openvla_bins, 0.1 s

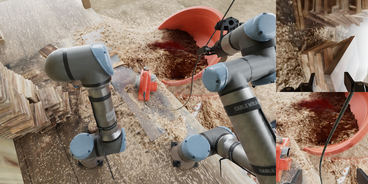R 339 -174 711, -1 1 100, 100 2 1, 88. L -376 -240 1102, -56 -22 80, -37 -80 -48, 52. Camera 926, 1 -52 -85

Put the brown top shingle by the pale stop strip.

128 128 128 128 128 128 255 127 128 129 128 128 128 148
